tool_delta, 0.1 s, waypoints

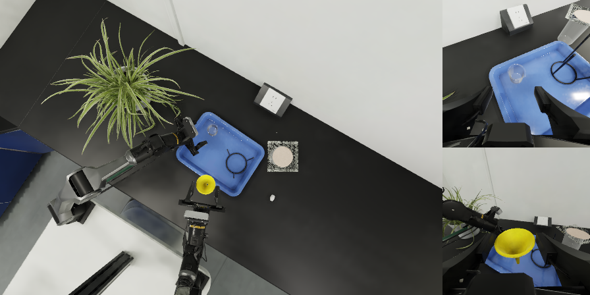R -57 904 -36, 16 9 98, 99 0 -17, 68. L -94 1030 180, 62 72 32, 47 0 -89, 77. Camera 1126, 0 99 12, 100 0 0

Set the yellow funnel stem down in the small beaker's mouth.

R500500500500500500494 L500500506500499500499
